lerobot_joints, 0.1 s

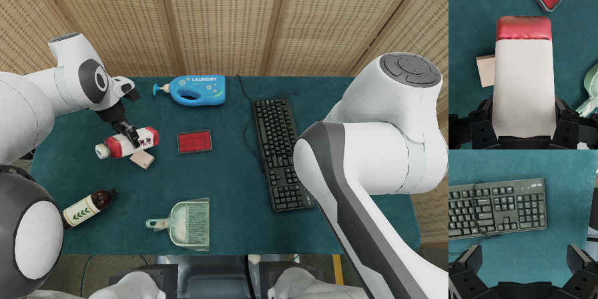R joints 0 -40 -1 -154 0 112 45, 324 -252 300, -3 0 -100, -100 -1 3, 85. L joints -14 12 21 -124 -11 113 7, 462 269 154, -35 -15 -93, -57 -75 34, 52. Camera 142 -23 861, 37 -1 -93, -2 -100 0
{"right_j1.pos": 0.2, "right_j2.pos": -39.9, "right_j3.pos": -0.5, "right_j4.pos": -153.6, "right_j5.pos": -0.4, "right_j6.pos": 111.8, "right_j7.pos": 44.6, "right_grip.pos": 100, "left_j1.pos": -14.5, "left_j2.pos": 11.7, "left_j3.pos": 20.6, "left_j4.pos": -123.8, "left_j5.pos": -11.4, "left_j6.pos": 112.8, "left_j7.pos": 7.0, "left_grip.pos": 62}

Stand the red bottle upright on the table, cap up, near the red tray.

{"right_j1.pos": 0.2, "right_j2.pos": -39.9, "right_j3.pos": -0.5, "right_j4.pos": -153.6, "right_j5.pos": -0.4, "right_j6.pos": 111.8, "right_j7.pos": 44.6, "right_grip.pos": 100, "left_j1.pos": -17.9, "left_j2.pos": 15.3, "left_j3.pos": 19.2, "left_j4.pos": -119.3, "left_j5.pos": -9.7, "left_j6.pos": 106.8, "left_j7.pos": -6.0, "left_grip.pos": 15}
